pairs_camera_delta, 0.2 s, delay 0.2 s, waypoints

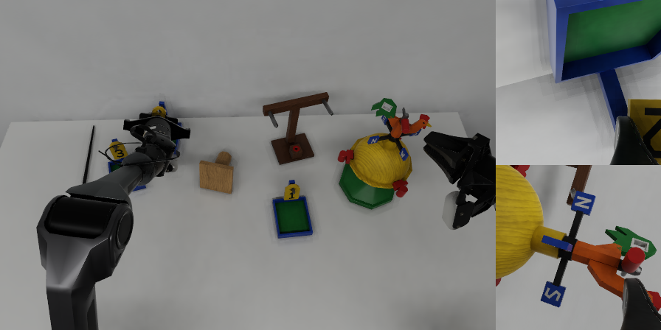R 310 -35 626, -57 -55 61, -34 -52 -78, 22. L -217 -110 901, -20 -42 88, -96 -12 -27, 32. Camera 782, 0 -52 -86

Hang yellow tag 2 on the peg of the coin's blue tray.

R: position x=+0 y=+1 z=+1 rotation rx=+0.1 ry=+0.0 rz=+0.3 grip=+1 | L: position x=+2 y=+1 z=+1 rotation rx=+0.0 ry=+0.9 rz=+0.2 grip=-4
